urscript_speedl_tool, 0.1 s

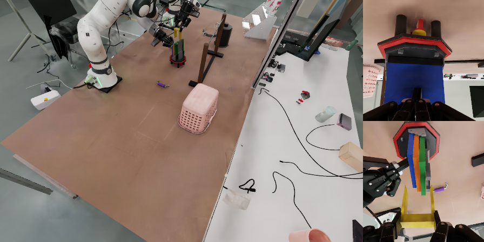R 8 592 1233, -38 76 -52, 73 -10 -68, 52. L -11 738 1246, 80 43 -42, 46 0 89, 0. Camera 871, 5 81 58, 100 -6 0

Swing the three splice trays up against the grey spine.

speedl(in_tool([0.030, -0.005, 0.036, 0.00, 0.00, 0.00]), a=5) # right
rq_move(222) # right
speedl(in_tool([0.000, 0.000, 0.000, 0.00, 0.00, 0.00]), a=5) # left
rq_move(255) # left
